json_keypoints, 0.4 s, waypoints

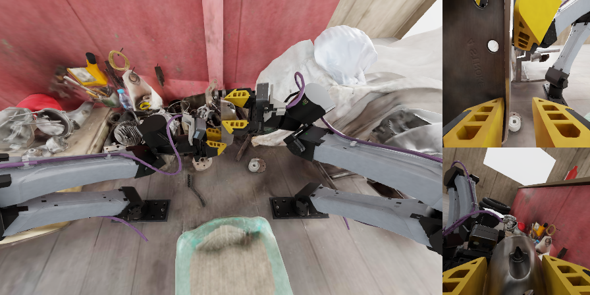R 184 -27 383, 6 98 16, 90 -12 42, 55. L 161 -11 285, 8 -100 0, -100 -8 -1, 27. Camera -81 -7 618, 54 0 -84, -2 -100 -1
{"right": {"points": [177.3, -145.5, 363.7, 150.4, -22.7, 367.8, 218.3, -31.9, 399.0]}, "left": {"points": [151.0, 108.2, 284.9, 137.4, -13.4, 284.3, 184.6, -9.4, 284.9]}}

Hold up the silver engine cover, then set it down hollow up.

{"right": {"points": [177.3, -145.1, 363.0, 169.5, -24.8, 375.6, 200.6, -29.2, 389.7]}, "left": {"points": [155.3, 104.2, 295.6, 158.5, -16.1, 299.5, 178.4, -13.9, 300.3]}}
